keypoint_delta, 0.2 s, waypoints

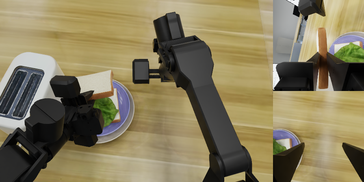R 81 577 338, -3 92 40, 100 2 2, 86. L -116 544 257, 38 44 82, 17 83 -52, 12. Camera 728, 0 89 45, 100 0 0

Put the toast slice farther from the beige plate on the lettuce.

R500500500495500500504500500 L500547497501485510508489500
